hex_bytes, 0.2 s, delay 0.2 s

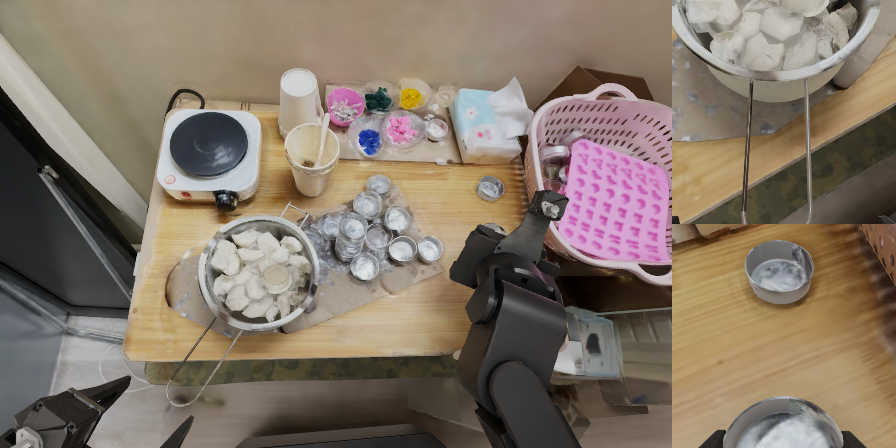R 244 449 177, 29 63 72, 93 1 -37, 38. L -134 366 -23, 33 71 63, 88 1 -47, 65. Camera 511, 7 92 39, 100 -7 0

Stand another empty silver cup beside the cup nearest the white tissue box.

7AE82191B7EA7E97FDABE800800800800800800591
